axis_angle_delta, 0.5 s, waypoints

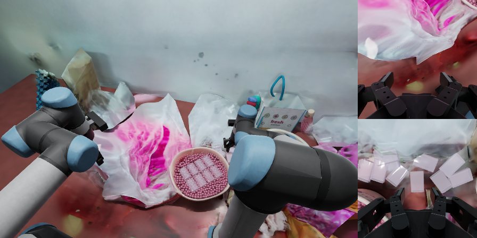R 498 -322 95, 1 0 -100, -5 -100 0, 49. L 327 301 319, -1 -2 -100, -69 -72 2, 85. Camera -72 -16 931, 69 -1 -72, -2 -100 0

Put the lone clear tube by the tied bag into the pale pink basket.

right position: 0.2 0.1 -3.2; rotation: 0.04 0.59 0.81 1.2; gripper: 4.9
left position: 0.0 0.0 0.0
